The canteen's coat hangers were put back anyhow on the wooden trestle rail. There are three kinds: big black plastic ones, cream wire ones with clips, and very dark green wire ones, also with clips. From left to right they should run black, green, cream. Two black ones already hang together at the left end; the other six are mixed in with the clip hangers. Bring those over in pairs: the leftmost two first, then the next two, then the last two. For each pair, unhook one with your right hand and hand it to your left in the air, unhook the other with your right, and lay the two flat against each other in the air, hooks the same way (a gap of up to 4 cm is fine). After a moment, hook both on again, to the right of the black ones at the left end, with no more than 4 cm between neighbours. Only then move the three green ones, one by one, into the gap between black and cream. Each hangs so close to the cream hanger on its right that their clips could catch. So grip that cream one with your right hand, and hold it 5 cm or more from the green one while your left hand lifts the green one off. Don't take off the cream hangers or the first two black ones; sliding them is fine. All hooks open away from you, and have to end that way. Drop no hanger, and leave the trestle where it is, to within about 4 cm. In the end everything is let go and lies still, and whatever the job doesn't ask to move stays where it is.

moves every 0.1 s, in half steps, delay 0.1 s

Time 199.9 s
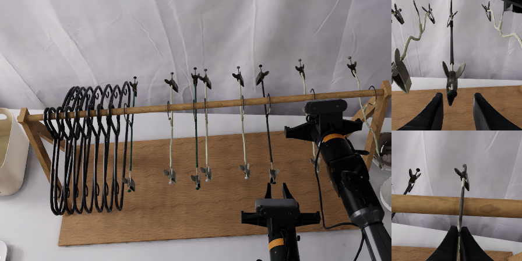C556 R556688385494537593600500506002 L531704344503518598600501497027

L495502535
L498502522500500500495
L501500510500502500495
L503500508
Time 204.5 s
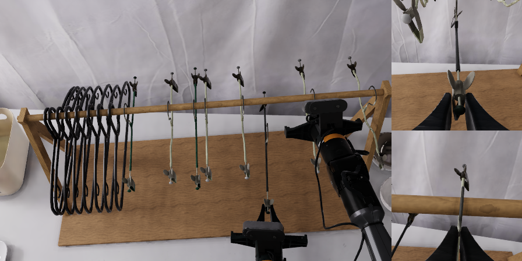C556 R556688385494537593600500506002 L525718336508519598600499492012

L478568496
L461556495496498502490
L443550495
L433550494496498502490
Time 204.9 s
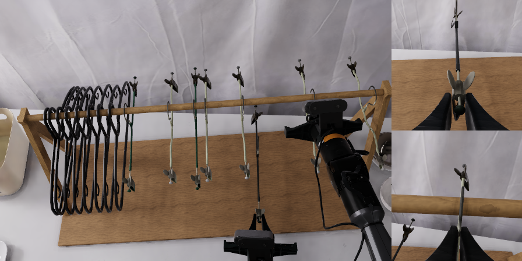C556 R556688385494537593600500506002 L519729334507523597600499493012

L423534494496496502490
L413520497498494502490
L407514498498494502490
L432510500
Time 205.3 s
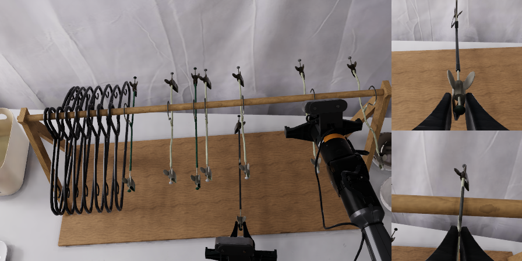C556 R556688385494537593600500506002 L507733332505525597600501494012

L430506500
L422504500500496500490
L408504500
L430504500
